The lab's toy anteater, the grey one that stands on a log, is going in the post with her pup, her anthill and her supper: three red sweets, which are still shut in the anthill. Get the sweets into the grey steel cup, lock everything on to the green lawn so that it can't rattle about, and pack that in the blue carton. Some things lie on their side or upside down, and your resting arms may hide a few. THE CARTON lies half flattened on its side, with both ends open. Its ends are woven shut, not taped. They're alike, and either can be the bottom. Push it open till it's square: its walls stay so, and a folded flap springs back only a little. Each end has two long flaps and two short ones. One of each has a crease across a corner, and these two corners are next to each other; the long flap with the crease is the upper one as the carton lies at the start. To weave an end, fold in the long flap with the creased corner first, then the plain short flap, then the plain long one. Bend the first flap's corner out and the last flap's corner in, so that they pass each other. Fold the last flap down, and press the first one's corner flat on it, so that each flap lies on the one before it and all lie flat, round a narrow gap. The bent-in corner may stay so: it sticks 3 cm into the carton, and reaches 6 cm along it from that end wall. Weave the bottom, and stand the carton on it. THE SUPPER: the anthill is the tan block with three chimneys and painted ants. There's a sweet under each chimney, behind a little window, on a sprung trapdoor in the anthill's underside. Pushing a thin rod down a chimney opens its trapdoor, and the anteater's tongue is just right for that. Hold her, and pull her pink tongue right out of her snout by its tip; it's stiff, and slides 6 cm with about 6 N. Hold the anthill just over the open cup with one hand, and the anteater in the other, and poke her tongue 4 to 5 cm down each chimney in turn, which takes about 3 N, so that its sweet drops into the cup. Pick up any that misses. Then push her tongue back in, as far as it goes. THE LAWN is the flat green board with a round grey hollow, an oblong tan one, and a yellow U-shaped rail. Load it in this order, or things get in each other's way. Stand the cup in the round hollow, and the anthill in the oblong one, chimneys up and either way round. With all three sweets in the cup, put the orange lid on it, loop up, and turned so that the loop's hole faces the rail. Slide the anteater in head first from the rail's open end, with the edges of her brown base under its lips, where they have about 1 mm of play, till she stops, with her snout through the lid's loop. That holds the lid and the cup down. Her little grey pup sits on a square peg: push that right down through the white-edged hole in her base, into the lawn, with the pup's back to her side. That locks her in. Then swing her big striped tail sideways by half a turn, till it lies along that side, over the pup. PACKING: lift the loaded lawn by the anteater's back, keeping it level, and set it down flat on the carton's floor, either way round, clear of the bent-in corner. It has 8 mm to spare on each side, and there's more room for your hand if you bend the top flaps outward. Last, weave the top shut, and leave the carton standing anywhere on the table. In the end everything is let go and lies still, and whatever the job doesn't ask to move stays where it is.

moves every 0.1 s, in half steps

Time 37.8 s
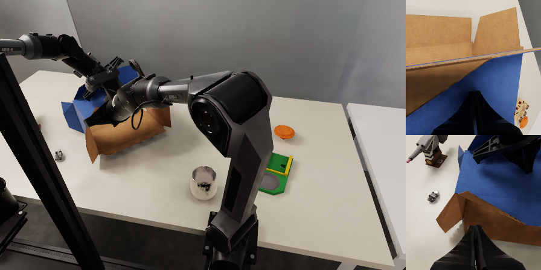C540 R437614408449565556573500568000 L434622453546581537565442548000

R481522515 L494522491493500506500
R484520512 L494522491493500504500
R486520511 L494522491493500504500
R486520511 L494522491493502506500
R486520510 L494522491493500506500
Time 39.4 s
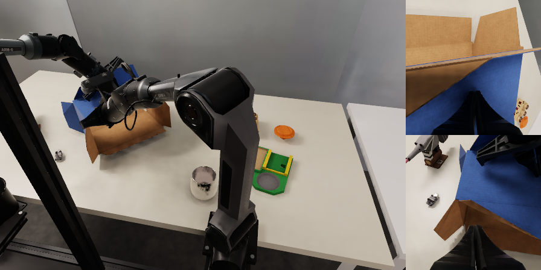C540 R433618411448566555573500568000 L434622453546581537565442548000

R500510500 L494522491493500506500
R500506500 L494522491493500504500
L494522491493502506500
L494522491493502506500
L494522491493500506500
R496496517 L494522491493500506500
R495490530 L494522491493500504500
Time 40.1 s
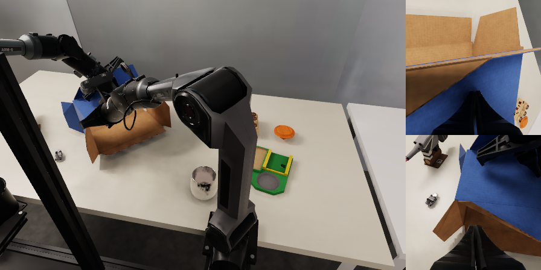C540 R432618412448565555573500569000 L434622453546581537565442548000

R494486536 L494522491493502506500
R501492529 L494522491493500506500
R503500522 L494522491493500504500
R503502522 L494522491493500504500
R503502522 L494524491493500506500
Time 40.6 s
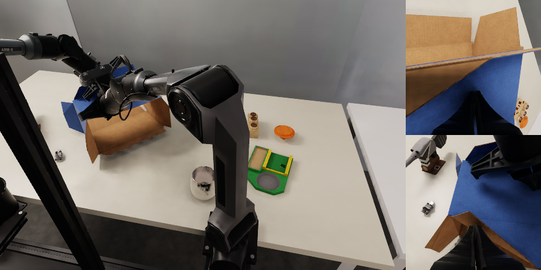C540 R430616418448565555572500569000 L434622453546581537565442548000

R505504521 L494522491493500506500
R505502521 L494522491493500504500
R505502521 L494524491493502506500
R504502518 L494522491493502506500
R507502511 L494522491493500504500
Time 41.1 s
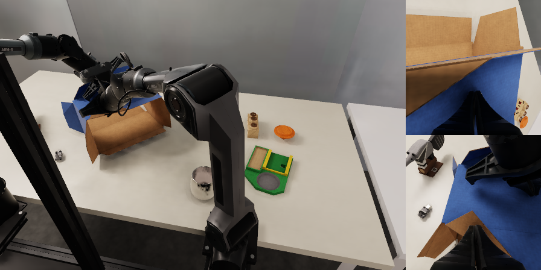C540 R429616421448565555572500569000 L434622453546581537565442548000

R508504506 L494522491493500504500
R507504504 L494524491493500506500
R507504504 L494524491493500506500
R509504504 L494522491493500504500
R509504504 L494522491493500504500
R509504504 L494524491493500506500
R509506502 L494522491493500506500
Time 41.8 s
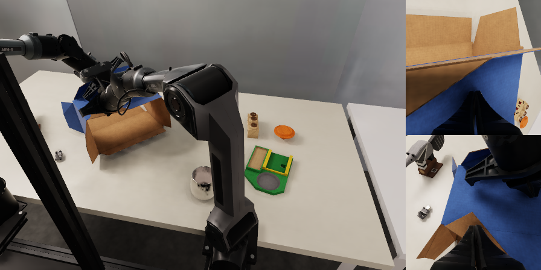C540 R429616421448565555572500569000 L434622453546581537565442548000

R509506502 L494522491493500504500
R509504502 L494524491493502506500
R509504502 L494522491493502506500
R509506502 L494522491493500504500
R509506502 L494522491493500504500
R517482477499500496500 L494522491493500506500
R525458451501498496500 L494522491493500506500
R550456459498496492500 L494524491493500504500
R572466483496494491500 L494522491493502506500
R587482502491492488500 L494522491493500506500
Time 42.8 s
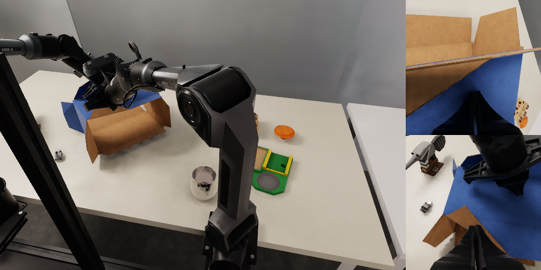C540 R437608418449566555571497570000 L434622453546581537565442548000

R564496501491494490500 L494524491493500504500
R555504514493492498500 L494524491493500504500
R552504527495492503500 L494522491493500506500
R555504534495492505500 L494522491493500506500
R543510527495492505500 L494522491493500504500
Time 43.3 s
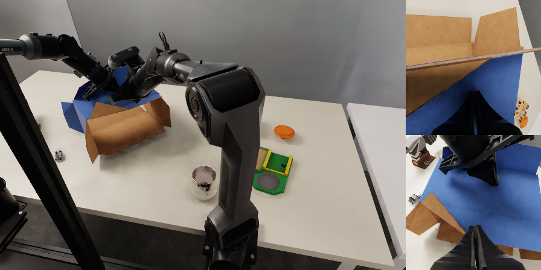C540 R449608424447568551569499573000 L434622453546581537565442548000

R522518524497494503500 L494522491493502506500
R505522521499494502500 L494522491493500506500
R496522519 L494522491493500504500
R496516517 L494524491493500504500
R498510517 L494522491493500506500
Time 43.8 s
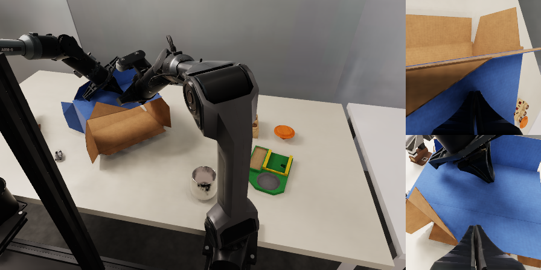C540 R450613428445568548566500575000 L434622453546581537565442548000

R500506516501500504500 L494522491493500506500
R500506518 L494522491493500504500
R500506518 L494522491493502506500
R500506516 L494522491493502506500
R500502510 L494522491493500504500
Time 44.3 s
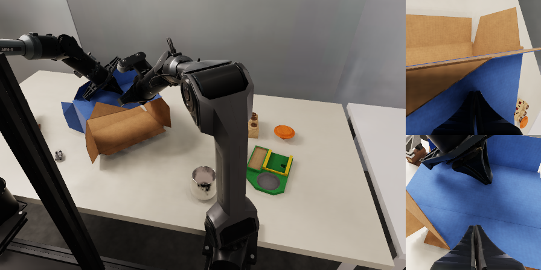C540 R449615431444567549566500575000 L434622453545581537565442548000

R501498506 L494524491493500504500
R503496503 L494524491493500506500
R503496503 L494522491493500506500
R503496503 L494522491493500504500
R503496503 L494522491493502504500
R503496503 L494524491493502506500
R503498503 L494524491493500506500
R503498503 L494522491493500506500
L494522491493500504500
L494522491493502506500
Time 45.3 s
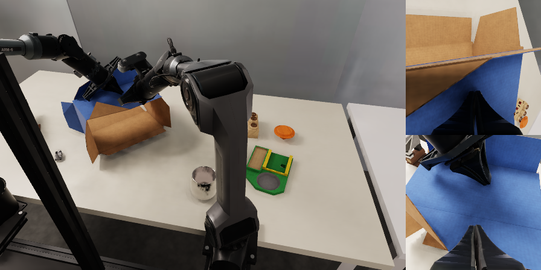C540 R449615432444567549566500575000 L434622453546581537565442548000

L494522491493500506500
L494522491493500504500
L494522491493500504500
L494522491493500506500
L494522491493500506500
R504526491 L494522491493500504500
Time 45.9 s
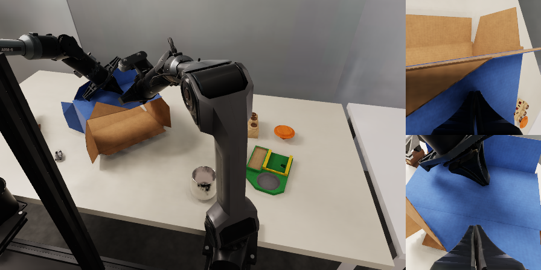C540 R450615432444566549566501575000 L434622453546581537565442548000

R508554482 L494522491493502506500
R508578484 L494522491493500506500
R506584492 L494522491493500504500
R503560497 L494522491493500504500
R495554505 L494524491493500506500
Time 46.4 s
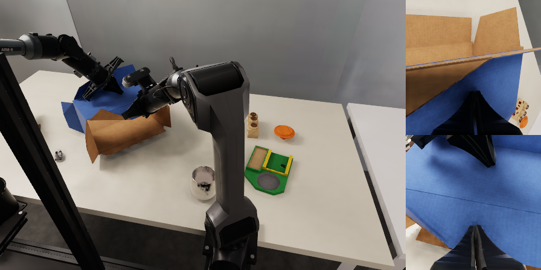C540 R450626431443565550566501575000 L434622453546581537565442548000

R490550511 L494522491493500506500
R487552513 L494522491493500504500
R488542509 L494524491493502506500
R486530510 L494522491493500506500
R484520510 L494522491493500504500
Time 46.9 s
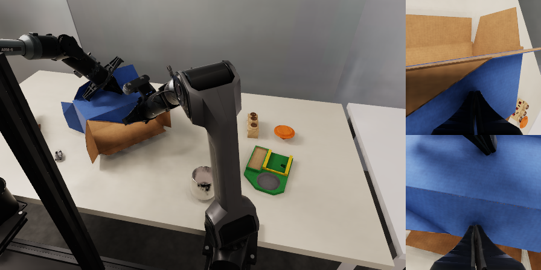C540 R448633434443566550567501575000 L434622453546581537565442548000

R484518510 L494522491493500504500
R484516510 L494522491493500506500
R486514510 L494522491493500506500
R484512510 L494522491493500504500
R485510508 L494522491493502504500
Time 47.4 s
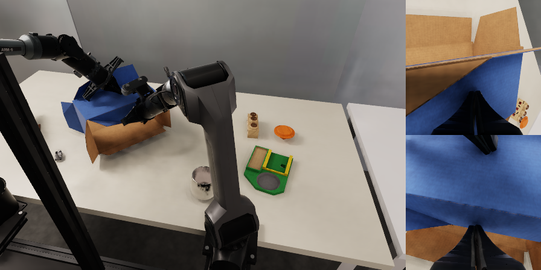C540 R446635437444566549566501575000 L434622453545581537565442548000

R489508505 L494522491493500506500
R490504500 L494522491493500506500
R491500498 L496522491493500504500
R491498498 L496522491493502504500
R491498498 L496524491493502504500
R493498498 L496524491493502504500
R493498498 L496522491493502506500
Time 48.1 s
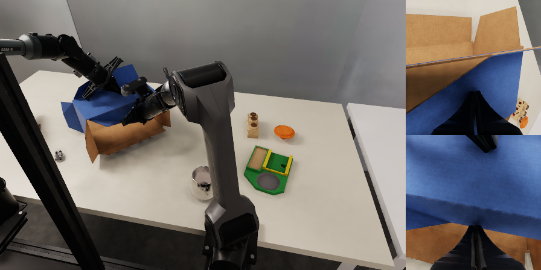C540 R446636437444567549566501575000 L434622453545581537565442548000

R493498498 L496522491493500506500
R493500498 L496522491493500504500
R493498498 L496522491493500504500
R493500498 L496522491493502506500
R493498498 L496522491493500504500
R493500498 L496522491493500504500
R515494478500500502500 L496522491493500504500
R537488458499500504500 L496522491493500504500
R539488458 L496524491493500506500
R551456471494500510500 L496522491493500504500
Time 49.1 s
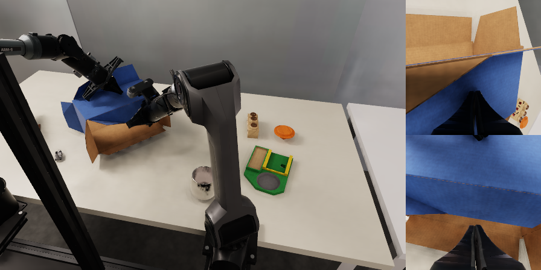C540 R452635434444566550568502573000 L434622453545581537565442548000

R556428478489498515500 L496522491493500504500
R569430488486496511500 L496522491493502506500
R573444495489494505500 L496522491493502504500
R566458499490492500500 L496522491493500504500
R566472503493490496500 L496522491493500506500
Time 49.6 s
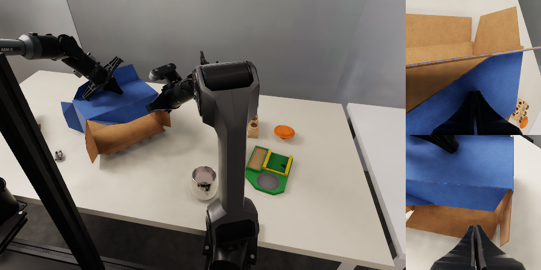C540 R467624435441566546568510573000 L434622453545581537565442548000

R572480508496488493500 L496522491493500504500
R570486510498488492500 L496522491493502504500
R568504519500484492500 L496522491493502506500
R566518525504482491500 L496522491493502506500
R559524525506480492500 L496522491493502504500
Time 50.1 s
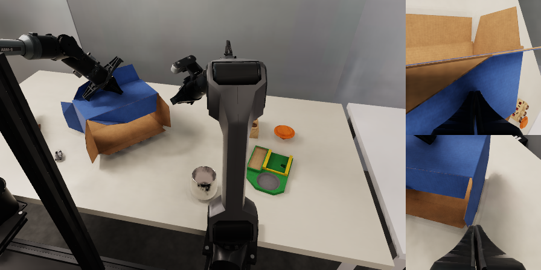C540 R483623442441568543563505577000 L434622453545581537565442548000

R527542526507484496500 L496522491493500504500
R496550526508488500500 L496522491493502506500
R477552524507490502500 L496522491493502504500
R478536520507494502500 L496522491493502504500
R477528516 L496522491493502506500
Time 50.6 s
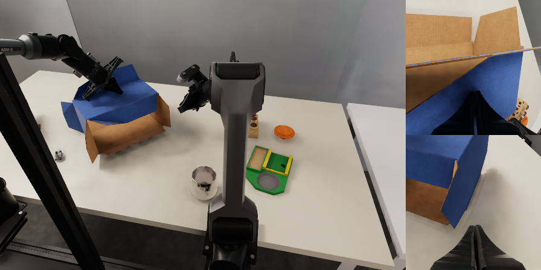C540 R484632447439567543558501582000 L434622453545581537565442548000

R474522512 L496522491493502506500
R471520509500500502500 L496522491493500504500
R475516506 L496522491493502504500
R479514505 L496522491493502506500
R480512503 L496522491493502506500
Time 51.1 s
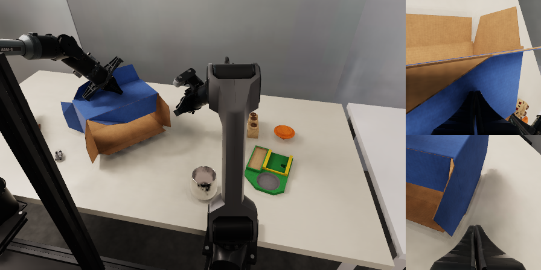C540 R481636449439566543558501581000 L434622453545581537565442548000

R480512503 L496522491493500504500
R478512503 L496522491493502504500
R480510503 L496522491493502506500
R486506501 L496522491493502506500
R489502498 L496522491493500504500
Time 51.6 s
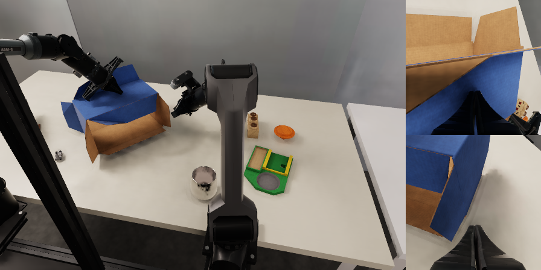C540 R479638450439566543558501581000 L434622453545581537565442548000

R491500498 L496522491493500504500
R491500498 L496522491493502506500
R491500496 L496522491493502506500
R491500496 L496522491493502504500
R491500496 L496522491493500504500
R491500496 L496522491493502506500
R491500496 L496522491493502506500
R493500498 L496522491493502504500
R496500499 L496522491493500504500
L496522491493502506500
L496522491493502506500
R477500483 L496522491493502504500
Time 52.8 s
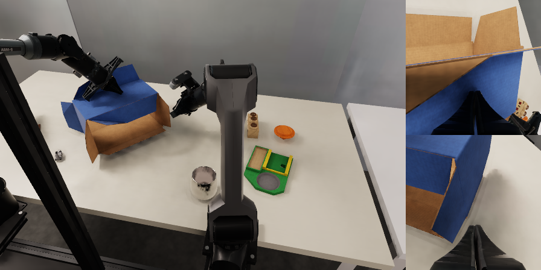C540 R478638450438566543558501582000 L434622453545581537565442548000

R460500469 L496522491493500504500
R445498460 L496522491493502506500
R439492459 L496522491493502506500
R458490471 L496522491493500504500
R461492483 L496522491493500504500
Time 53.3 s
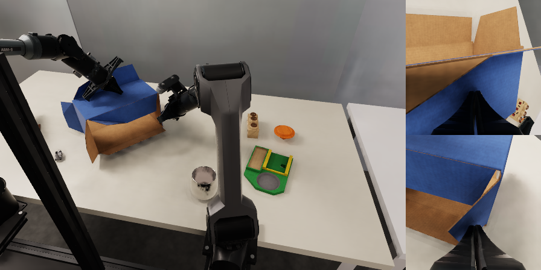C540 R468639444439566543558501581000 L434622453545581537565442548000

R461492491 L496522491493502506500
R459492493 L496522491493502506500
R461492493 L496522491493500504500
R469490499 L496522491493502504500
R474490504 L496522491493502506500
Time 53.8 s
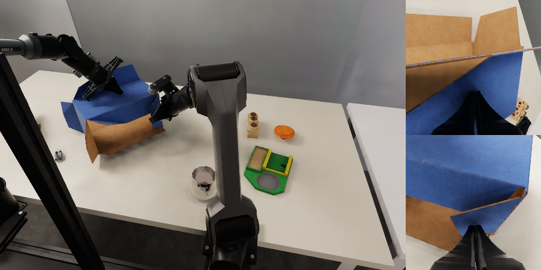C540 R462638444439566544558500581000 L434622453545581537565442548000

R477492506 L496522491493502506500
R477496506 L496522491493502504500
R477496506 L496522491493502504500
R479496505 L496522491493502506500
R482496502 L496522491493502506500
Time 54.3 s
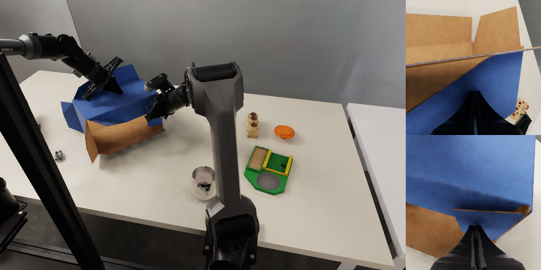C540 R460638446439566544559500581000 L434622453545581537565442548000

R487496499 L496522491493502504500
R489498496 L496522491493502504500
R489498496 L496522491493502506500
R489496498 L496522491493502506500
R491496498 L496522491493502506500
R491498498 L496522491493502504500
R491498498 L496522491493502504500
R491498498 L496522491495502505500
R491496496 L496522491495502505500
R491498496 L496522491493502506500
R493498498 L496522491493502506500
R493496498 L496522491493502506500
R493498498 L496522491493502506500
R493498498 L496522491493502506500
R493498498 L496522491493502504500
R493496498 L496522491493502504500
R493496498 L496522491495502505500
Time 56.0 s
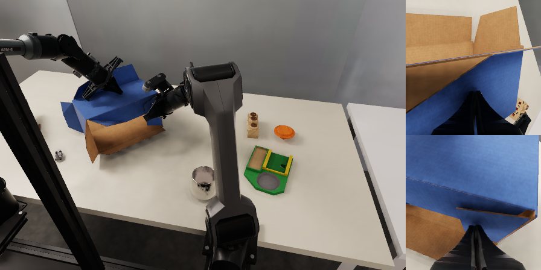C540 R458638446439566544559500581000 L434622453546581537565442549000

R496498499 L496522491495502505500
L496522491493502506500
L496522491493502506500
R512496472498500499500 L498522490493502506500
R526492446497502497500 L496522491493502506500
R529492442 L496522491493502506500
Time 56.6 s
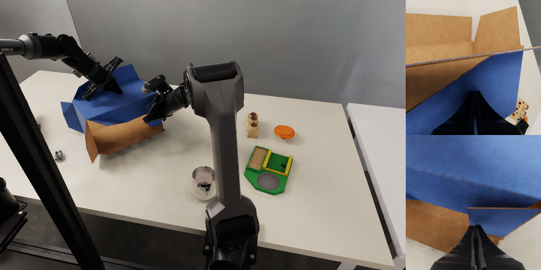C540 R459638441439567542558501581000 L434622453546581537565442549000

R516488437493508489500 L496522491493502506500
R504484431488514482500 L498522490493502506500
R501486442488516482500 L496522491493502506500
R495504437493522479500 L496522491493502506500
R496520433496530476500 L496522491495502505500
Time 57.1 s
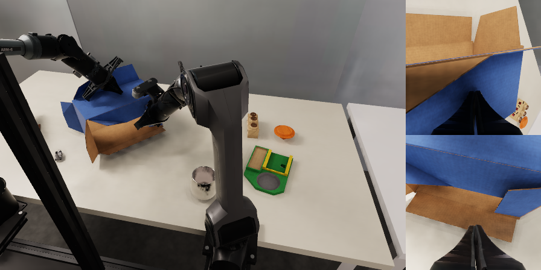C540 R457636427450576542565500576000 L434622453546581537565442549000

R489534435508534484500 L496522491493502506500
R477538440519532493500 L496522491493502506500
R482528459520522499500 L496522491495502505500
R495520479519518504500 L496522491493502506500
R493510489517510510500 L496522491493502506500
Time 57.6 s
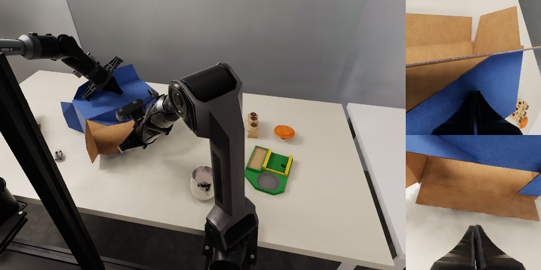C540 R452643416462574555575490565000 L434622453546581537565442549000

R489504490513504513500 L496522491493502506500
R472518478515500521500 L496522491493502506500
R472520478512498518500 L498522490493502506500
R475536483514498523500 L498522490495502505500
R481542490515498527500 L496522491493502506500
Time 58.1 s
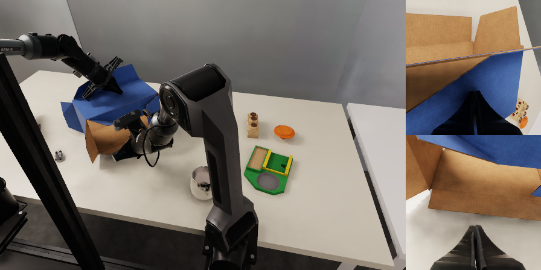C540 R447647413454564562577494563000 L434622453546581537565442549000

R486536493512498526500 L496522491493500506500
R488526503510498518500 L496522491495500505500
R493520512507498511500 L496522491493502506500
R495520515506500507500 L494522493495502505500
R498516517504500507500 L494522493495502503500
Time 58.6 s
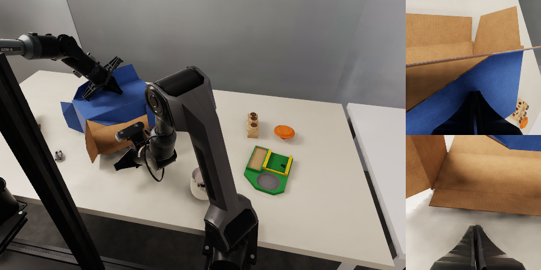C540 R444654414448556564577498564000 L434622453545581537565442549000

R500508518504502507500 L496522491493502504500
R500506518506502507500 L496522491495502505500
R500506518505502505500 L498522490495502505500
R500506518505502505500 L498522490493502504500
R502504516503502505500 L496522491493500504500
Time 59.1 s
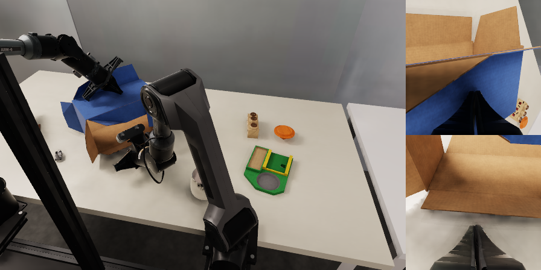C540 R443657416447554565577499564000 L434622453545581537565442549000

R505500511 L496522491495502505500
R506496509 L496522491493502506500
R506496507 L496522491493502506500
R506496507 L496522491495502503500
R505496505 L498522490495502503500
R505496505 L496522491493502506500
R505496505 L498522490493502506500
R505496505 L498522490493502506500
